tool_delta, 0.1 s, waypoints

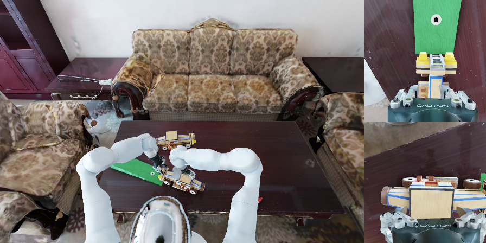R -12 1102 591, 8 98 16, -94 2 33, 100. L -147 1118 637, 31 95 -12, 35 0 94, 43. Camera 1262, -2 71 70, 100 3 0

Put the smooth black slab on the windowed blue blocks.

R489499497499511504501 L500500500500501500502
